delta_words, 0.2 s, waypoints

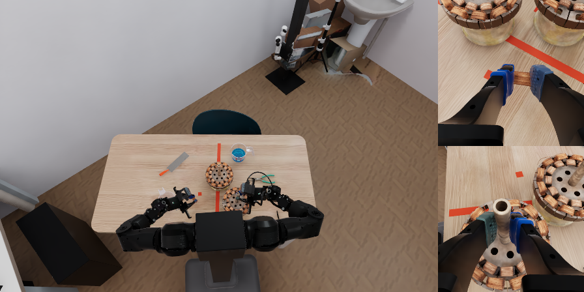R 62 1199 391, -80 58 16, 18 -1 98, 14. L -151 1236 391, 71 57 41, 50 0 -87, 18. Camera 1370, -2 88 48, 100 2 0

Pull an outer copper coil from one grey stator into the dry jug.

R right 4 down 7 near 4 tipnear 1 tipright 2 close 14 L left 66 down 3 away 1 tipnear 1 ccw 10 tipleft 2 close 18
